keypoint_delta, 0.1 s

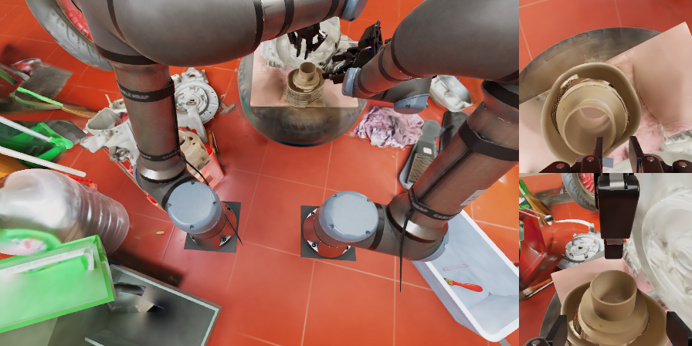R 213 577 660, -76 50 42, 48 0 88, 88. L 128 558 708, -1 100 1, -87 -1 49, 27. Camera 737, -3 91 42, 100 4 0

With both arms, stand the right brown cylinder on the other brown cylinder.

R468522519500499499500500499 L500530501504499498496499502
